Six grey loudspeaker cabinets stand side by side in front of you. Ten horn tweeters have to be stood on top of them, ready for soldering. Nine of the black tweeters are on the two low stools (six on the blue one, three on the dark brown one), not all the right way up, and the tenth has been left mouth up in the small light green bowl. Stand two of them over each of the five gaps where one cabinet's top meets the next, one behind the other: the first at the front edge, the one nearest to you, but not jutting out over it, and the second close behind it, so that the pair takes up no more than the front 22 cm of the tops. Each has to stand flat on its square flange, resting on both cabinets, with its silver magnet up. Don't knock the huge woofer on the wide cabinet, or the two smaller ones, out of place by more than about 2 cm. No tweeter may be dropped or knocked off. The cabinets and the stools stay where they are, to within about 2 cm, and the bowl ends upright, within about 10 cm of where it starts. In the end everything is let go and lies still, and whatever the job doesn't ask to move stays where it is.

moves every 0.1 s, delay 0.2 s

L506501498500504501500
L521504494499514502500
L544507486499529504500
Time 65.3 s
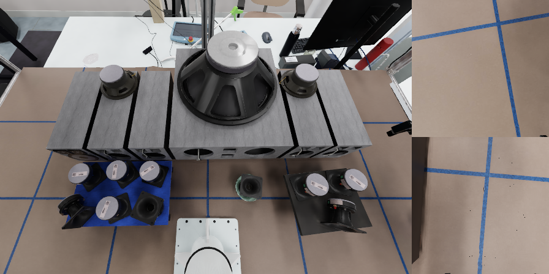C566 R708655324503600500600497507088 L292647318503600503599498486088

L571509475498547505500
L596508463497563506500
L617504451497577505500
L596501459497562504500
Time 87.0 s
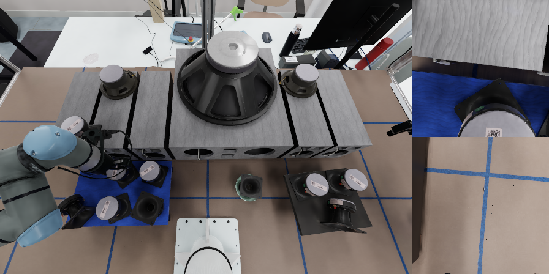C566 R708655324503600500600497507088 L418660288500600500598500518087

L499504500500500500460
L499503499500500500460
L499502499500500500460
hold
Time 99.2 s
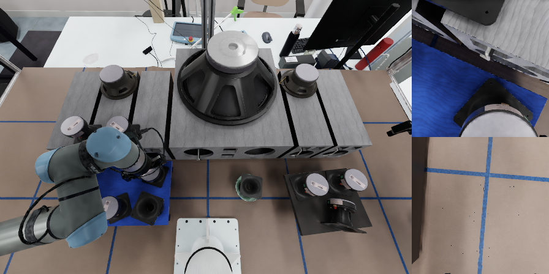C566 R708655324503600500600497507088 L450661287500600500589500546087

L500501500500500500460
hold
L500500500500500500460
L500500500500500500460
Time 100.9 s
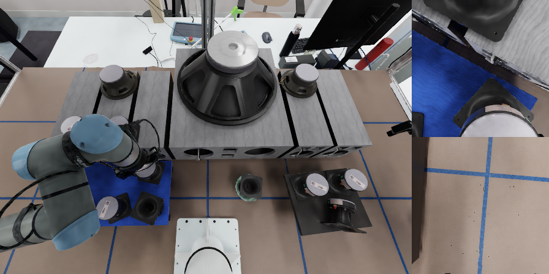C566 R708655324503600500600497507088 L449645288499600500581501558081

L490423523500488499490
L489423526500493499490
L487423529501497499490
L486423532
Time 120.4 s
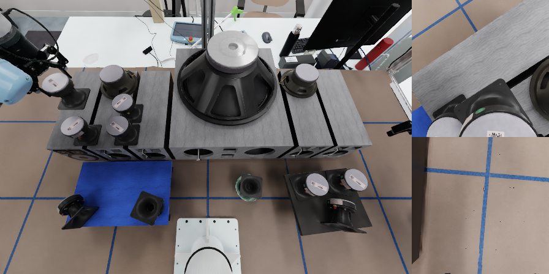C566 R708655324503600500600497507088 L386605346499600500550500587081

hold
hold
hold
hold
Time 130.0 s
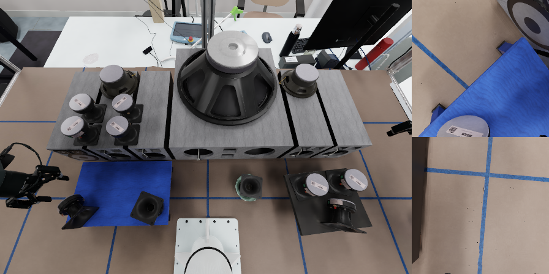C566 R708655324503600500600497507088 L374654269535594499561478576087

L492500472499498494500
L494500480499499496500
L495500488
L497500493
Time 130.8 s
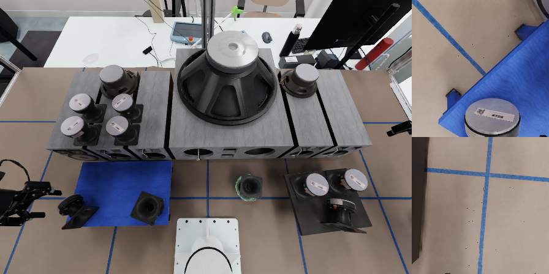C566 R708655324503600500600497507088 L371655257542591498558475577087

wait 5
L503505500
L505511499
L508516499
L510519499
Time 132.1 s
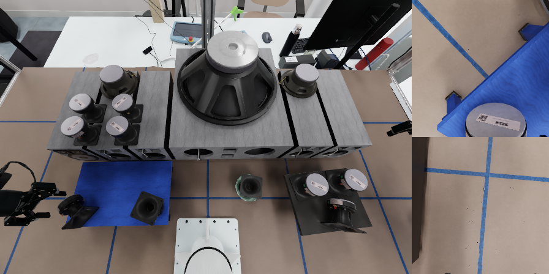C566 R708655324503600500600497507088 L373660257541591498558475577087

L508514500
L508513500
L507513500
L507512500
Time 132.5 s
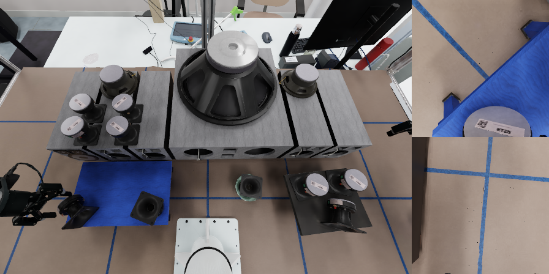C566 R708655324503600500600497507088 L374664257541591498558475577087

L506511500
L506510500
L506509500
L506509500
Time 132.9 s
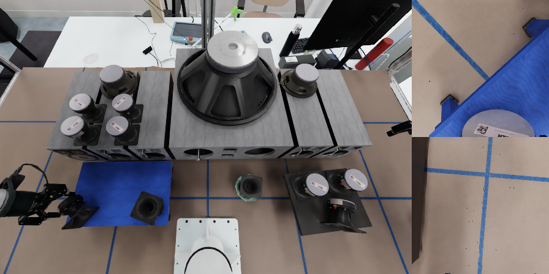C566 R708655324503600500600497507088 L376667257541591498558475577087

L506509500
L506508500
L505507500
L504505500
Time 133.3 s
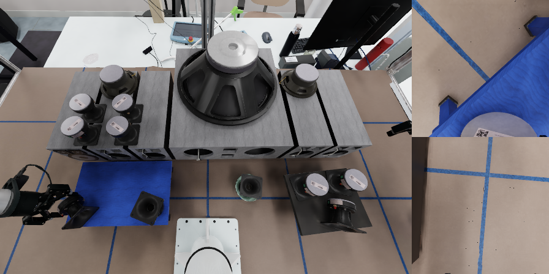C566 R708655324503600500600497507088 L377669257541591498558475577087

L503504500
L503502500500500499460
L502501500500500499460
L502501500500500499460
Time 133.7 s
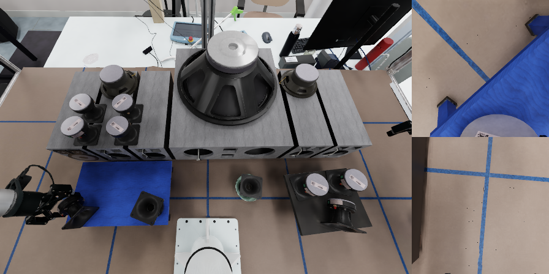C566 R708655324503600500600497507088 L377670257541591498558475577087

hold
L501500499500500500460
L501500499500500500460
L501500499500500500460
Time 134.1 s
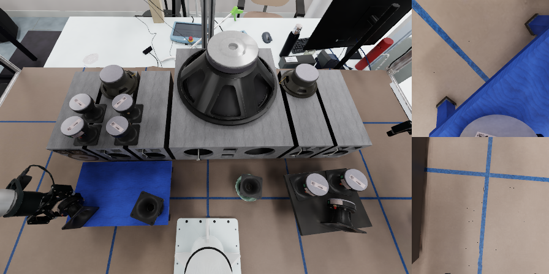C566 R708655324503600500600497507088 L377670257542591499558474577081

hold
hold
hold
hold
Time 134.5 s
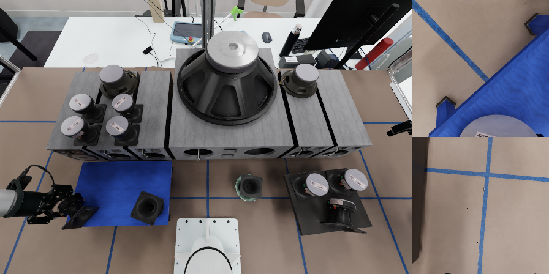C566 R708655324503600500600497507088 L378670257542591499558474577081

L503488500
L504475502
L508463505
L512454509
L518450514508497499490
L523448518515493498490
L530447524522490497490
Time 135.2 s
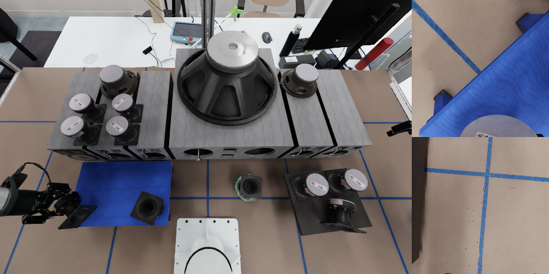C566 R708655324503600500600497507088 L379663258542591499558474578081

L536446529526488497490
L530457524521490497490
L522468518515493497490
L514480511509496498490
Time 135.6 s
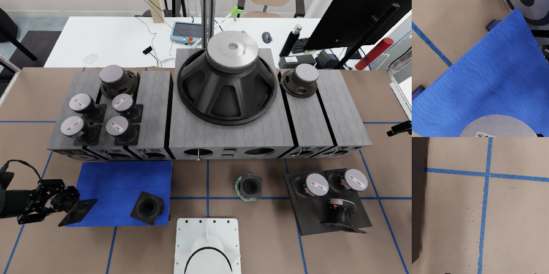C566 R708655324503600500600497507088 L386650264543589519551459576081

L508489506504498499490
L504494503
L503496501
L501498500
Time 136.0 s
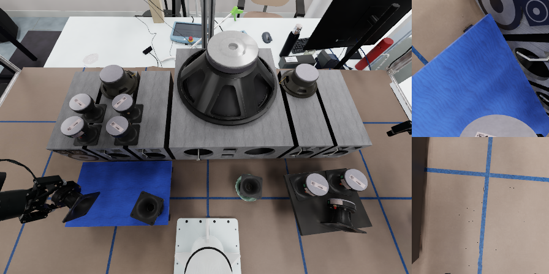C566 R708655324503600500600497507088 L390646267543586526548453574081

hold
hold
hold
hold
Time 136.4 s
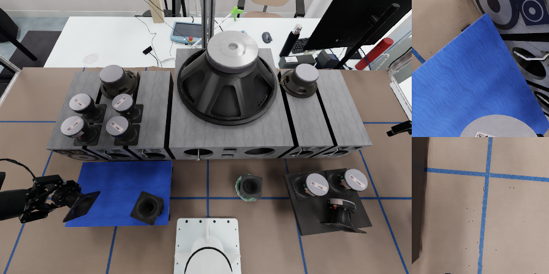C566 R708655324503600500600497507088 L390645267543586527548453574081

hold
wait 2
L502501502501500500490
L509501508504502500490
L521501516509505501490
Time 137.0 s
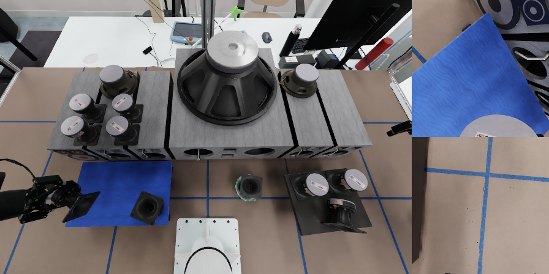C566 R708655324503600500600497507088 L390645267543586526548453575081

L534501525515509502490
L548498535521512504490
L560493544526515506490
L570487552531518508490
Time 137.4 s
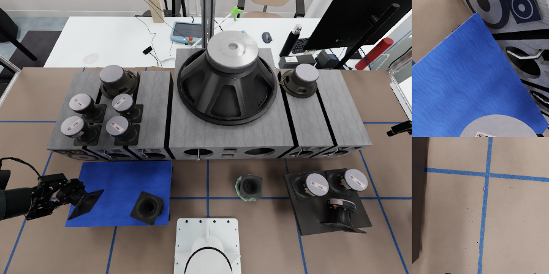C566 R708655324503600500600497507088 L395646271543584531552448568081

L576478558535519510490
L580468563537520513490
L581458565539519516490
L579448566540518518490
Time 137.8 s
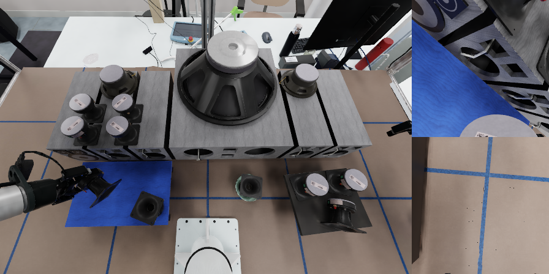C566 R708655324503600500600497507088 L409644281544578544563438548081

L575439564540517520490
L568431561539515521490
L560427556537513522490
L551425550534511522490
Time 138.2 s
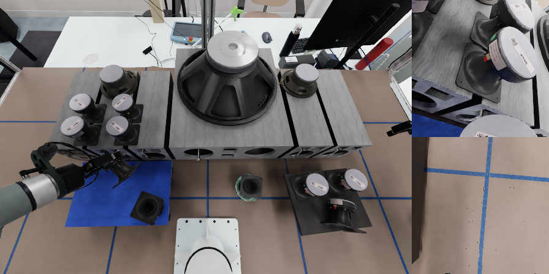C566 R708655324503600500600497507088 L428633297542567561577438516081

L542428543531508521490
L533434536526506519490
L525444528521504516490
L517457520515503512490
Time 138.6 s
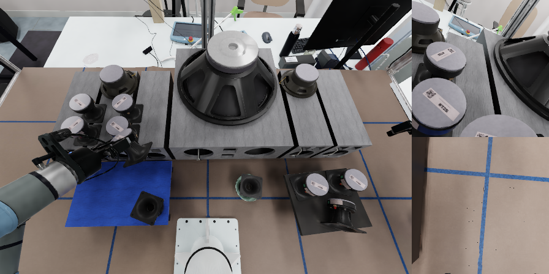C566 R708655324503600500600497507088 L443615310538552576588454489081

L510471513510502507490
L506482507506501504490
L503490504503500502490
L501494502
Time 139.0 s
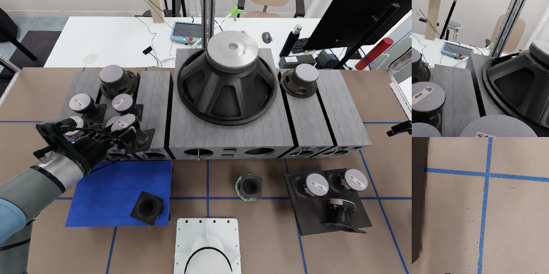C566 R708655324503600500600497507088 L447605315535546581591464481081

L501496501
L500496500
L500497500
L500498500
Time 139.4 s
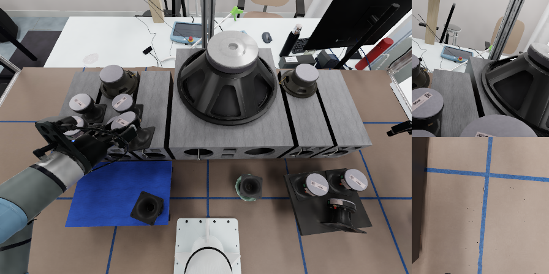C566 R708655324503600500600497507088 L447604315534546582592465481081

hold
hold
hold
L504507503502501502490
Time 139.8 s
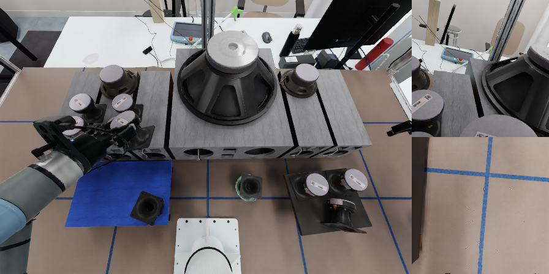C566 R708655324503600500600497507088 L447604315534545582592465481081

L514522511507501506490
L527541521514502513490
L541558530520502520490
L552566534524501524490
L556564532523500525490
L548552525519499521490
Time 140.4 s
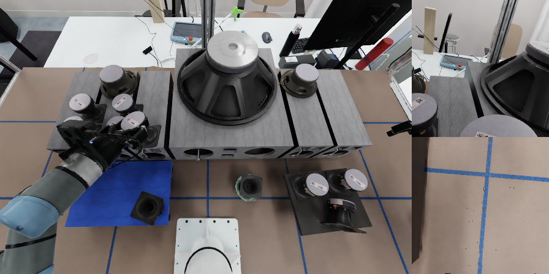C566 R708655324503600500600497507088 L454614320531539587595478476081

L535535516513499515490
L521521509508499509490
L511511505504500505490
L505506502502500503490
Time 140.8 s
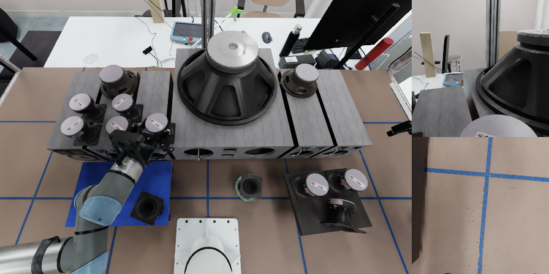C566 R708655324503600500600497507088 L464624326525530592597496475081

L502503501
L501502501
hold
hold
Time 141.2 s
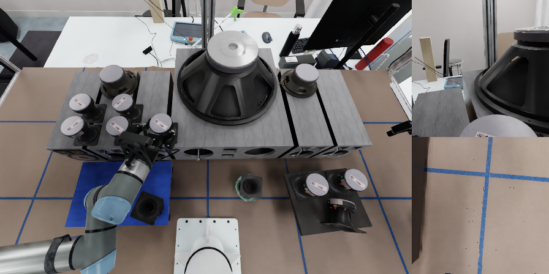C566 R708655324503600500600497507088 L466626326524528593597500475081

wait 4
L500502501
L501505501
L501507501
L501508501
L501507501
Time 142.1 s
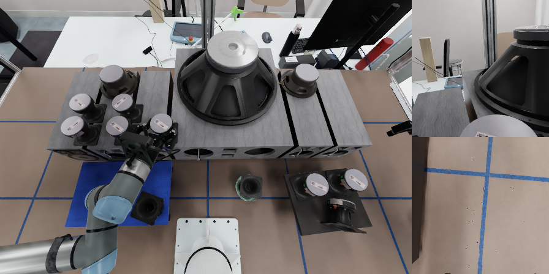C566 R708655324503600500600497507088 L467627327524528593597500475081

L501507500
L501506500
L501505500
L501503500500500500514
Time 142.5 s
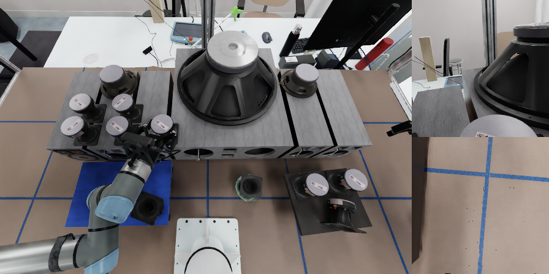C566 R708655324503600500600497507088 L467629327524528593597500475081

L501502500500500500507
L501501499500500500507
L501501499500500500507
hold
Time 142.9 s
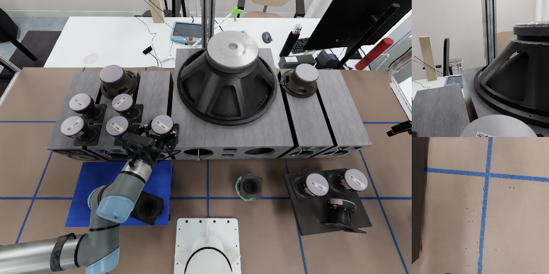C566 R708655324503600500600497507088 L467630327524528593597500475082

hold
hold
hold
hold
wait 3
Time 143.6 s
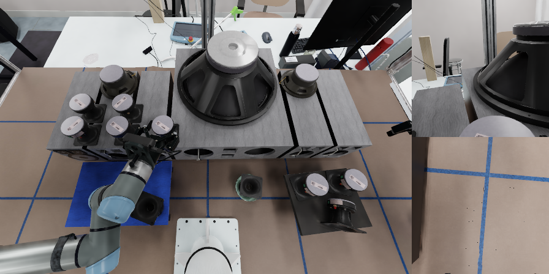C566 R708655324503600500600497507088 L467630327524528593597500475087

L498498495
L497496489
L495495484
L494493480
L494493479
L494492478
L494492477
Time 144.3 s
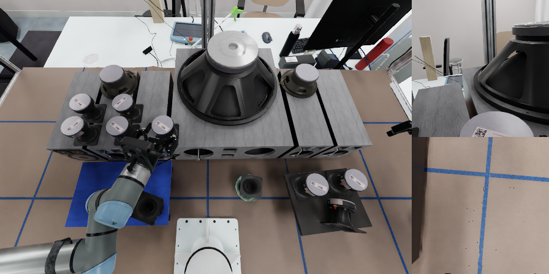C566 R708655324503600500600497507088 L466629323524528593597500475087

L494493479
L495483482493503498500
L495474485485506496500
L494465483478509495460
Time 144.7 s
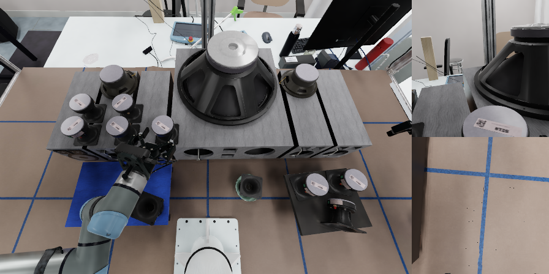C566 R708655324503600500600497507088 L465627317524529593597500475087

L492459481474511494460
L487455473471512493460
L483453466470513493490
L485463471477510495469
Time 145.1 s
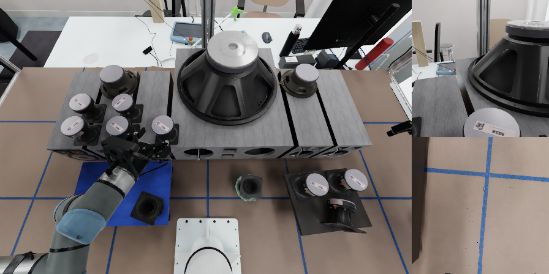C566 R708655324503600500600497507088 L463619313533544584594491468072

L489474478484507497483
L493484487491503498492
L496491493496501499492
L498495497
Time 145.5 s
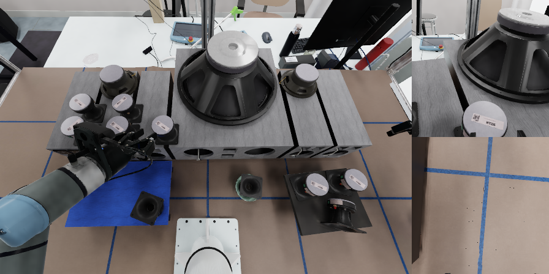C566 R708655324503600500600497507088 L460612307540556572591482463044

L499497499
hold
hold
hold
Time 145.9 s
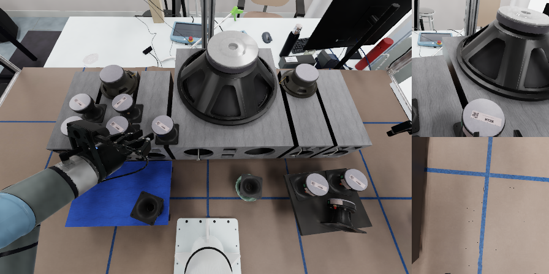C566 R708655324503600500600497507088 L460610306541558570591480463040

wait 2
L500503500499501500500
L502508497497502499500
L503517493494503498500
L505527488490505496500
L506536483486506495500
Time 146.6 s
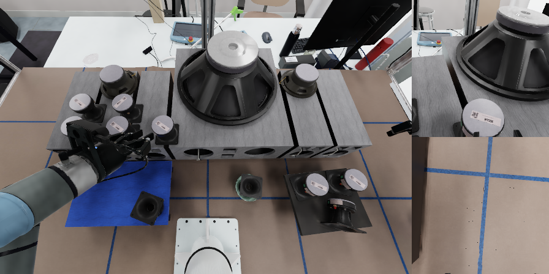C566 R708655324503600500600497507088 L460610306542558570591479463040

L506544477481508494500
L505551471478509493500
L502555465474511492500
L497556460472512491500
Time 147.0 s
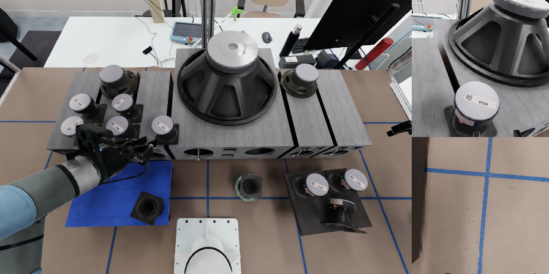C566 R708655324503600500600497507088 L461618302547563561588472461040

L492555455470513491500
L486553450469514492500
L479548446468514492500
L472543443468514493500
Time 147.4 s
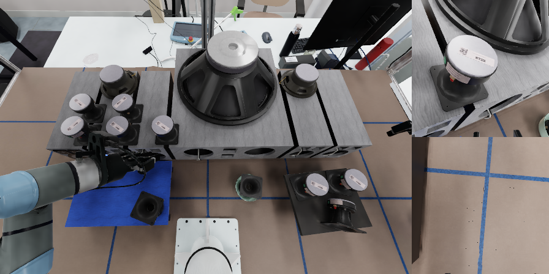C566 R708655324503600500600497507088 L461631293557571541581457461040

L465537442468514494500
L460530441469514495500
L456524443471514496500
L454518446474513497500
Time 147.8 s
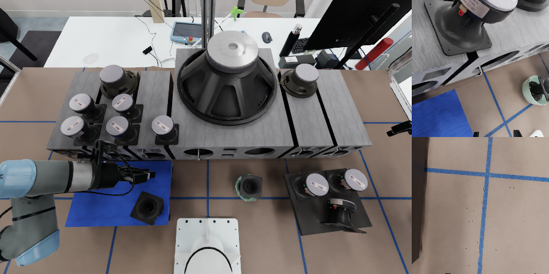C566 R708655324503600500600497507088 L455642280565575514574442465040

L455513451476512497500
L458508457480511498500
L464505465484509499500
L472503474488507499500
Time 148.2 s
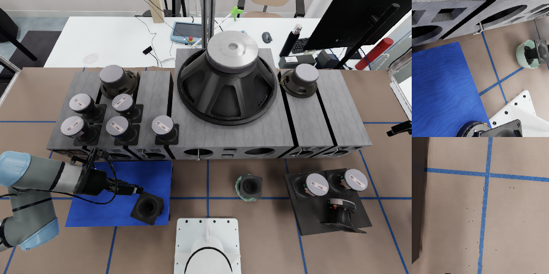C566 R708655324503600500600497507088 L444647266567573487568432472040

L481502483492504500500
L489501490495502500500
L494501495
L497501497
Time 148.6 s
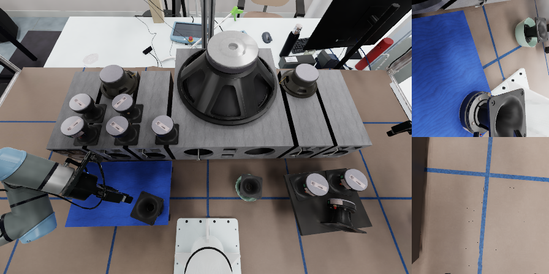C566 R708655324503600500600497507088 L438648260567571477567430475040

L498501499
hold
hold
hold
